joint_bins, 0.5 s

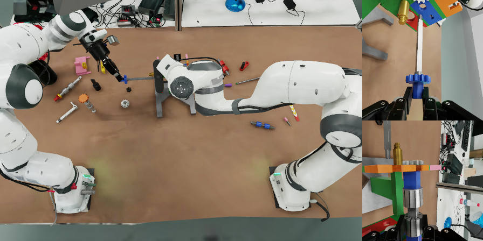R joints 35 9 28 -110 -60 129 3, 430 14 337, 72 6 -69, 69 7 72, 30. L joints -11 15 1 -108 -40 80 69, 415 280 281, -63 -56 -53, -59 -9 80, 17. Camera -177 3 1172, 39 0 -92, -1 -100 0

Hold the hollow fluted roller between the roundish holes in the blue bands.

128 134 128 124 118 132 139 1 128 128 128 128 128 128 128 0
